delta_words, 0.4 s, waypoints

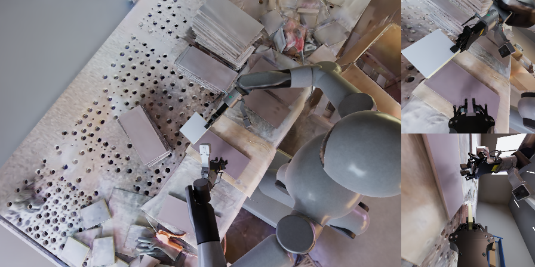R 35 1150 255, -66 30 -69, -21 -95 -21, 9. L 88 1194 101, 32 77 55, 94 -35 -5, 15. Camera 1281, 0 98 19, 100 0 0

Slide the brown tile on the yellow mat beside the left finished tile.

R left 19 down 3 away 14 tipaway 0 close 9 L right 13 up 6 away 23 tipaway 1 cw 8 tipleft 5 open 18
